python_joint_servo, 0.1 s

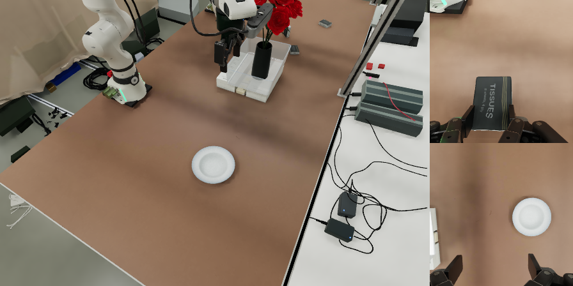R joints 7 4 -13 -93 1 98 -5, 586 -579 426, 3 -1 -100, 0 -100 1, 88. L joints -99 28 34 -123 -6 111 -156, 204 198 58, -9 57 -82, 99 14 -1, 48. Camera 855 -1141 872, -30 50 -81, 87 49 -2
right.servo_j([0.124, 0.074, -0.223, -1.615, 0.011, 1.708, -0.088])
right.gripper.move(0.088)
left.servo_j([-1.735, 0.496, 0.585, -2.145, -0.111, 1.930, -2.723])
left.gripper.move(0.048)

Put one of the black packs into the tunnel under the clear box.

left.servo_j([-1.740, 0.490, 0.590, -2.147, -0.105, 1.925, -2.723])
left.gripper.move(0.049)
